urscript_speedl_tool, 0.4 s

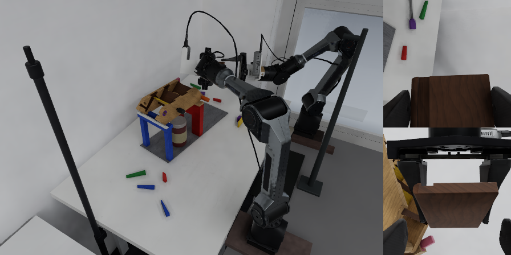R 125 479 929, -98 -13 -13, 5 -87 49, 74. L 58 475 933, 7 48 87, 8 -87 48, 63. Camera 775, 0 63 78, 100 0 0

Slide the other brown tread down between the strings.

speedl(in_tool([0.003, 0.002, -0.029, -0.01, 0.00, -0.01]), a=5) # right
rq_move(39) # right
speedl(in_tool([-0.002, 0.000, -0.001, 0.00, -0.01, 0.00]), a=5) # left
rq_move(192) # left
